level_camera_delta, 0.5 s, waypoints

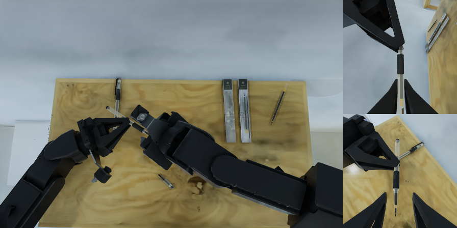R -52 687 122, -51 79 35, 58 2 82, 39. L -112 712 147, 90 -13 42, 21 97 -15, 10. Camera 826, -1 97 23, 100 1 0

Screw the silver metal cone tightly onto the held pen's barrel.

R568500469474503464501 L500500500500500500490
